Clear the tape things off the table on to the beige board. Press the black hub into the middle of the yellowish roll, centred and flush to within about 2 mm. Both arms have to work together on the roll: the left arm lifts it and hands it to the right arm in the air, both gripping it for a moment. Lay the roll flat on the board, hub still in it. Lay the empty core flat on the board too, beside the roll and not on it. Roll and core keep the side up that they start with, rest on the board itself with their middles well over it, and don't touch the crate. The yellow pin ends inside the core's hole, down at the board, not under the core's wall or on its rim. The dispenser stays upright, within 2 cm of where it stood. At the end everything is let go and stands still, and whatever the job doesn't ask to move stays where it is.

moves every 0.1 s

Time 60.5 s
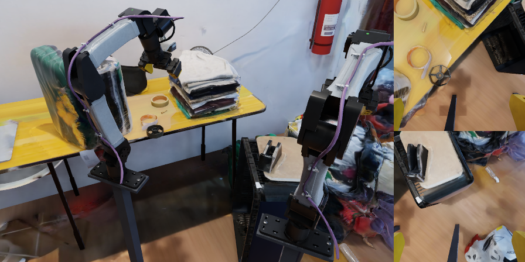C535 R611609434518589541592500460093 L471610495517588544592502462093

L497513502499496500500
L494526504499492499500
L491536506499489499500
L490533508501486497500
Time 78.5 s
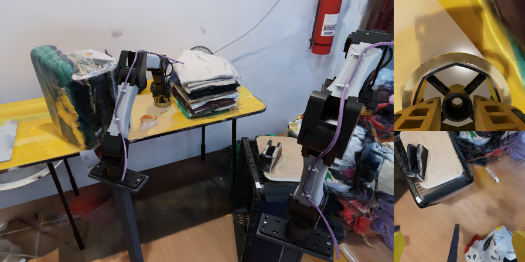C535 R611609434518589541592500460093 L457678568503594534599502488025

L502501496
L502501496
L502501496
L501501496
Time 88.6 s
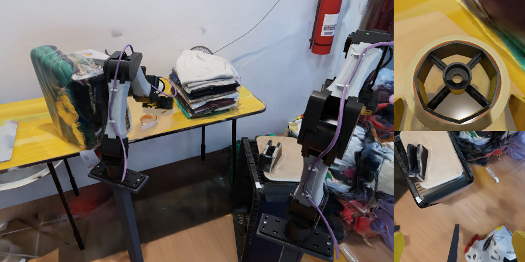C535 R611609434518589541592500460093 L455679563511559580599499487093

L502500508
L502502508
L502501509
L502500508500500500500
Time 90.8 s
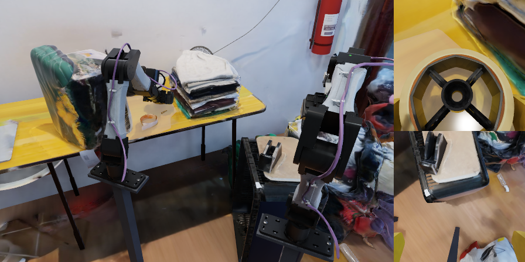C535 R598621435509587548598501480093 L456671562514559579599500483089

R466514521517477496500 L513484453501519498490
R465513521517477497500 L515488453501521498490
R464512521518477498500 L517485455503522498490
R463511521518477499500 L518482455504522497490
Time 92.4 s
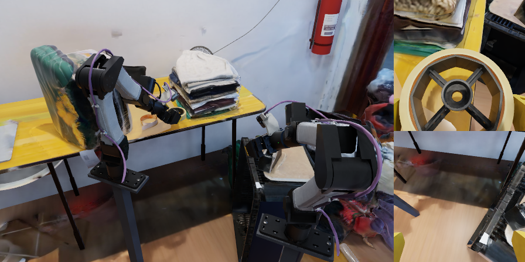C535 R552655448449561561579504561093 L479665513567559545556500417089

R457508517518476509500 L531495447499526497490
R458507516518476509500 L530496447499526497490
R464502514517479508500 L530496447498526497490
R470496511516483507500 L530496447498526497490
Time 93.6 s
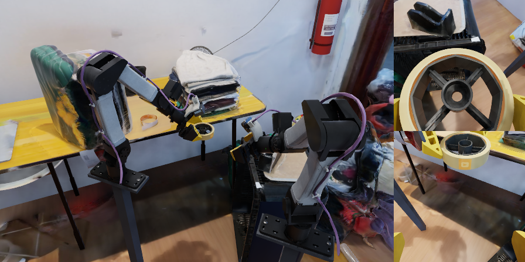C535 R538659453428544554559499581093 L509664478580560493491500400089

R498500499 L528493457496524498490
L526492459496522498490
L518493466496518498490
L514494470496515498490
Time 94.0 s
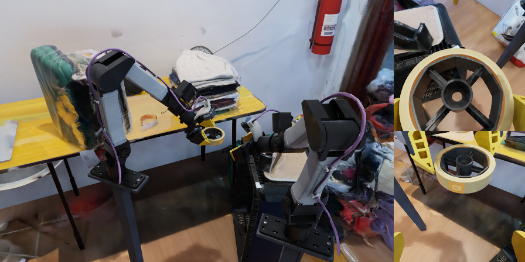C535 R538659453427543553558498581093 L517663470577561479473501404089

L511495473496513498490
L511495473495513498490
L509494475495512498490
L507494478495511498490
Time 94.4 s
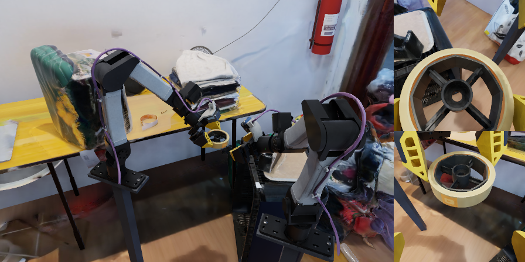C535 R538659453427543553558499581093 L521663466575561473465501406089

L504494481495509498490
L504494481495508498490
L503495481495508498490
L505494480495509498490
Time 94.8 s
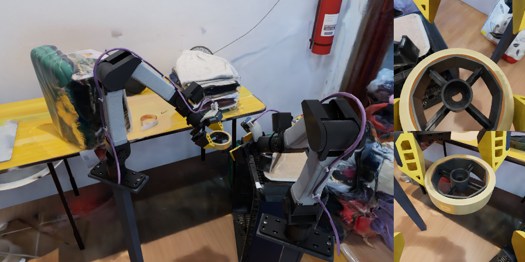C535 R538659453427543553558499581093 L523663464573561470461501408089

L505494480495509498490
L503494483495507498490
L500494484495506499490
L498495486495505499490
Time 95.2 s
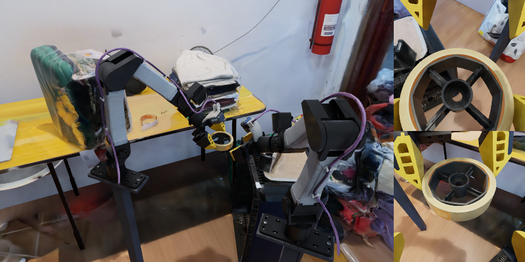C535 R538659453427543553558499581093 L524663463573561468459501409089

L499495487495505499490
L499495487495505498490
L499495487495505498490
L499495489496504499490
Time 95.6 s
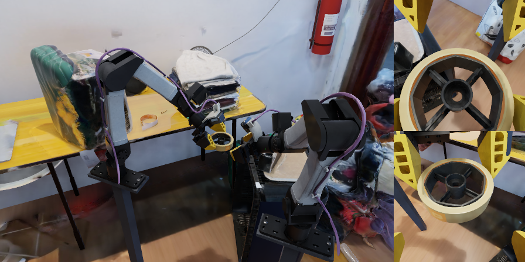C535 R538659453427543553558499581093 L524662461572560465457499410089

L498496492497503499490
L499497495
L500497498
L500498500
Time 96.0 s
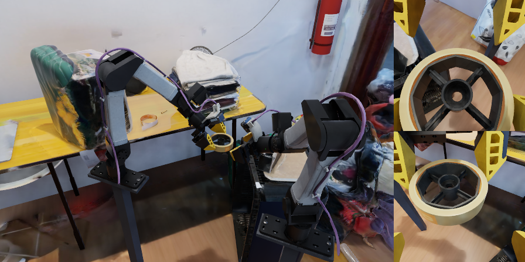C535 R538659453427543553558499581093 L524662459572558462455497411089

hold
hold
R490501504499497500500
R482503507498494500500
R482501509499495500500
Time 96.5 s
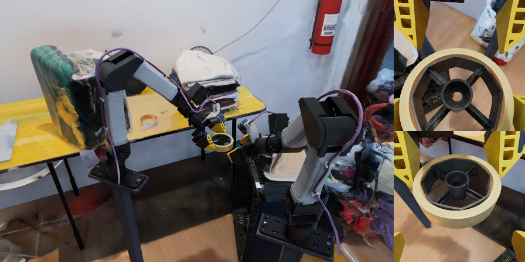C535 R534662452425546548554502584093 L524662459572558461454497411089

R485494513501496500500
R487491514502497500500
R487492515502497500500
R491494511
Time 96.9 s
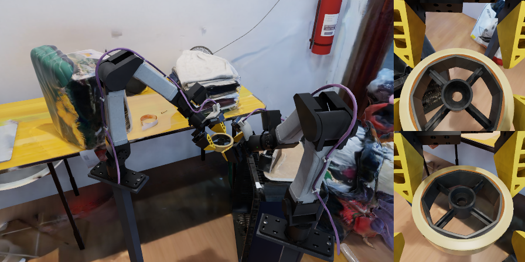C535 R529662454423546544550501587093 L524662459572558461454497411089

R493496509501499500500
R494494510502499501500
R493494511502498501500
R493493511
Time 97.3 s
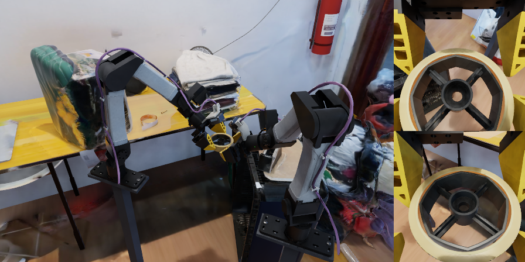C535 R527663455422546542549502587093 L524662459572558461454497411089

R492491511503498501500
R491491510503498501500
R493491509503498501500
R495491507
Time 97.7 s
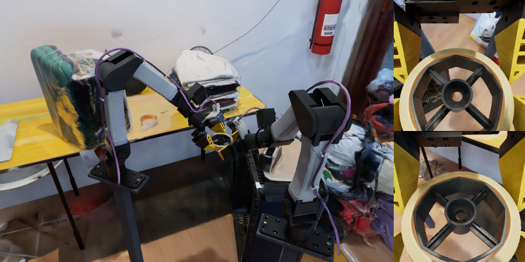C535 R526663457422546541548502588093 L524662459572558461454497411089

R496491506
R496492505
R497492505
R497492505
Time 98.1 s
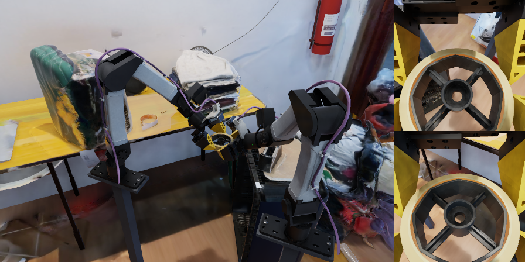C535 R526662457422546542548502588093 L524662459572558461454497411089

R497493504
R498496502
hold
hold
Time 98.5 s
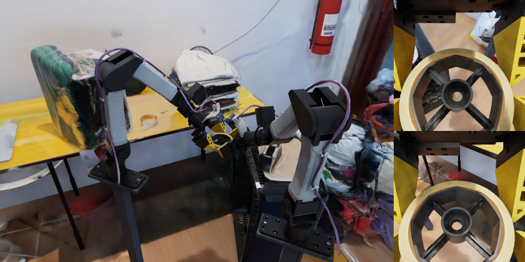C535 R525661458421545542547500588093 L524662459572558461454497411089

hold
hold
R500499500500500500460
R500499500500501500460
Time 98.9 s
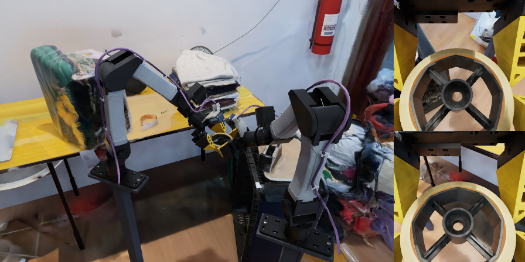C535 R525661458421545541547501589090 L524662459572558461454497411089

R500500500500501500460
R501500501500501500460
R500500500500500500460
hold
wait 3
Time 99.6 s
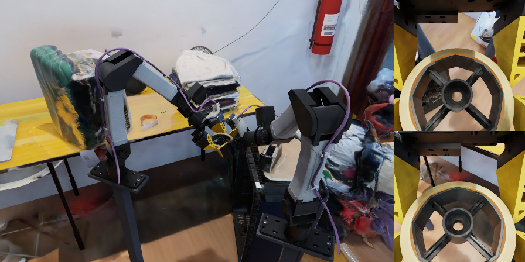C535 R525661458421545541547501589090 L524662459572558461454497411089

L500500500500500500514
L500500500500500500505
hold
hold
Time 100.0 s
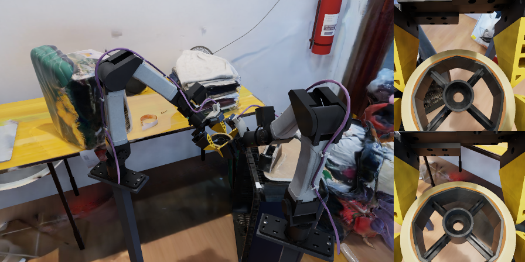C535 R525661458421545541547501589090 L524661459572558462454498411093

hold
hold
R514502498500503500490 L487501507500498501500
R527504495500505500490 L475502515500496501500
R538508496500510500490 L464504522499489502500
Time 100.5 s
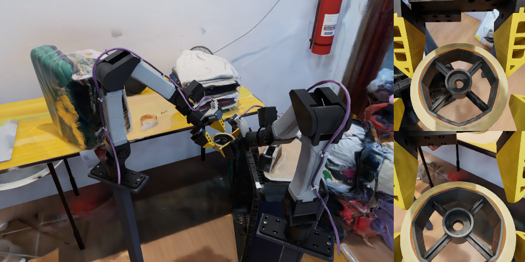C535 R529662459423546544550502586090 L522659463575557466458502409093

R544510497501512500490 L458510523497484504500
R543507499503513501490 L457514519496480505500
R542503504506513501490 L461514521496477505500
R542502505507514501490 L464512525496474505500
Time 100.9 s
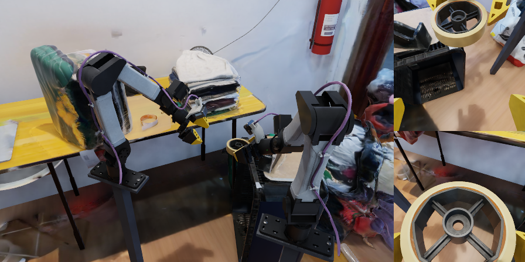C535 R544667459431547554564505577090 L509661471579559482476502403093

R541502506507514500490 L466511529497473504500
R541504506506514500490 L466511530496472504460
R542507506505515500490 L465512530496471503460
R543511506503515501490 L465512530496471503460
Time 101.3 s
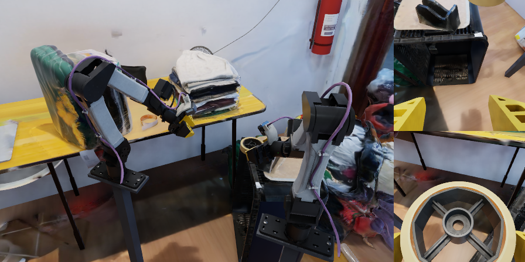C535 R557669461440545567575501566090 L498662480580560504503502400049

R543514505502516501490 L465512530496471503473
R543513505503516501490 L465511531496471503482
R543512505503517500490 L464512531496471503495
R544513507503518500490 L463512531496470502500
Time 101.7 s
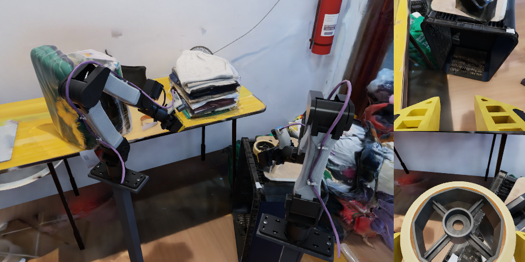C535 R570674464451544575585502553090 L487663490574562526531502405027

R544514508503518499490 L463512530496470502500
R545516509503519499490 L463512530496470502500
R545515509503520498490 L463511531496470502500
R546514512503520498490 L462511531496470501500
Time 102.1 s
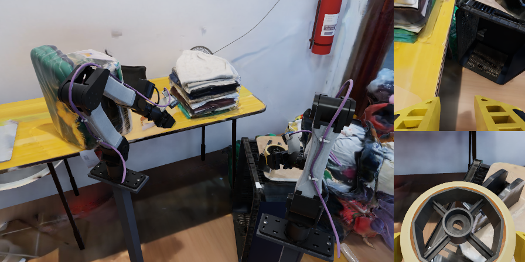C535 R582681466464545582592504538090 L476665500563564544556502417027

R547513514504521497490 L461511531496470501500
R547514517504521497490 L461513530496470501500
R548514519505522496490 L461514530496469501500
R546515520504522496490 L461515530496469501500
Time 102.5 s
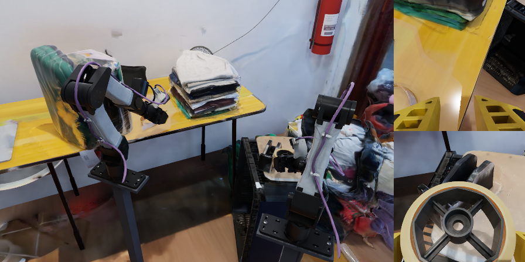C535 R593690469479546586597504522090 L465666509548565559576502435027

R546516521504522496490 L460514530496469501500
R544518521504523496490 L466511526497474500500
R541517519504522497490 L474507522498479500500
R533511513504518497490 L483502518500485499500
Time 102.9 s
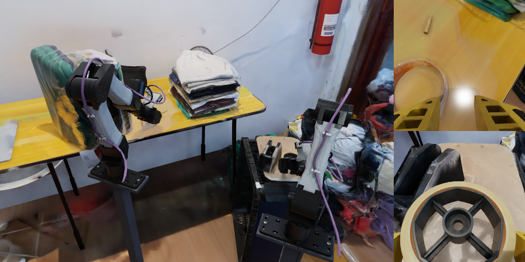C535 R602699475494547588600503505090 L456670514533569565588502453027

R527507511504516497490 L490499515501489499500
R524505511504514497490 L493499512501492499500
R522506510503513497490 L495499510501494499500
R518506508503511497490 L496500509500495499500
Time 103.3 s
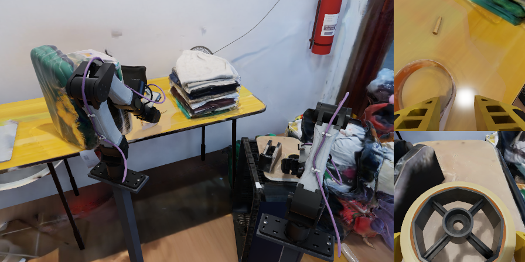C535 R607702478503547588600502495090 L455669515530568567590502457027

R515504506503510497490 L497500508500496499500
R512501505503508498490 L497500508500496499500
R511500504503507498490 L497500507500496499500
R511500505503507498490 L497499504
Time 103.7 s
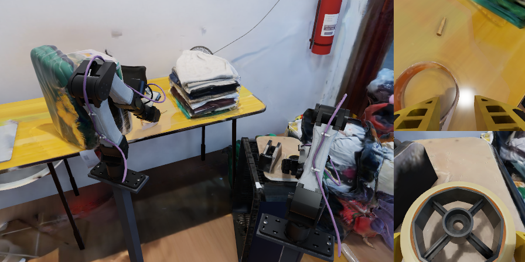C535 R609705480507547588600502491090 L454670517528568567591502460027

R512502505503508497490 L498499503
R511504504502508498490
R510501503502507498490
R509498502502506498490
